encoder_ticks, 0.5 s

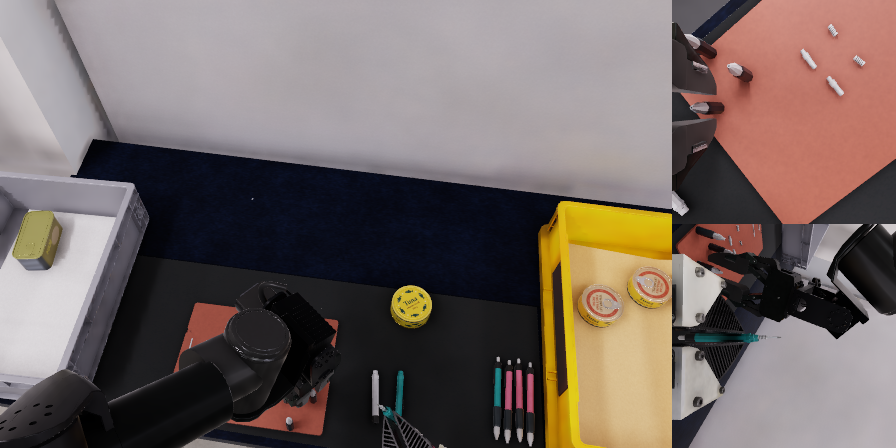R joints 4 -35 57 -74 4 -36 -36, 402 -61 166, 88 48 -5, 46 -81 36, 10. L joints -47 9 -74 -48 140 -2 66, 464 72 38, -1 1 -100, 78 -63 -1, 22. Camera 167 -16 1001, 54 9 -83, 16 -99 0
2093,1655,2700,1207,2092,1643,1639,10,1516,2154,1209,1498,3639,2026,2802,22

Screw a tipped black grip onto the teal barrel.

2093,1655,2700,1207,2092,1643,1639,0,1520,2159,1208,1485,3638,2018,2799,0
